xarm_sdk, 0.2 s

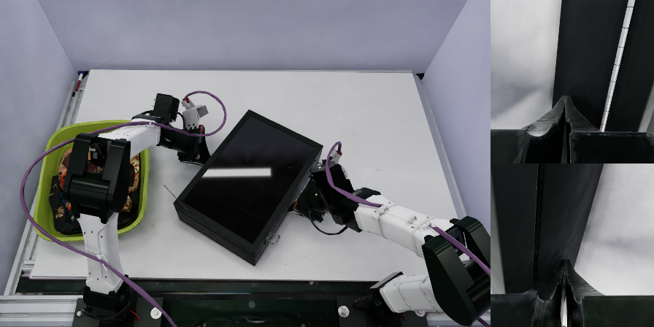R 252 -114 53, 50 35 -79, -31 -79 -54, 0. L 395 105 42, 18 -70 -69, -32 -71 63, 0. Camera -162 12 949, 52 0 -85, -1 -100 0
right.set_servo_cartesian([251.6, -113.8, 52.5, -146.0, -16.7, -32.1])
right.set_gripper_position(0)
left.set_servo_cartesian([394.7, 105.3, 42.5, 137.8, -20.3, -6.7])
left.set_gripper_position(0)

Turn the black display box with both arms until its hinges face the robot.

right.set_servo_cartesian([265.3, -103.7, 83.7, -142.3, -17.8, -28.9])
right.set_gripper_position(5)
left.set_servo_cartesian([368.0, 86.5, 63.6, 132.8, -18.4, -7.8])
